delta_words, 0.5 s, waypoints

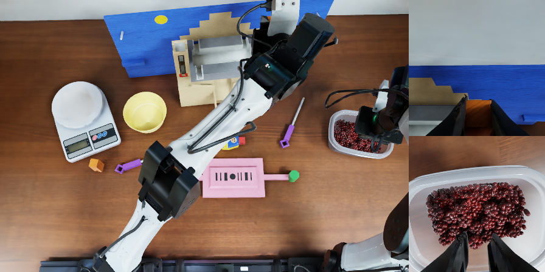R 395 800 304, 8 98 17, 95 -2 -31, 16. L 132 613 492, -11 37 92, 99 1 11, 22. Camera 895, -1 94 35, 100 1 0

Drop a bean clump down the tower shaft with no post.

R left 4 down 6 near 8 tipnear 1 tipleft 1 close 1 L right 2 down 6 away 2 close 22
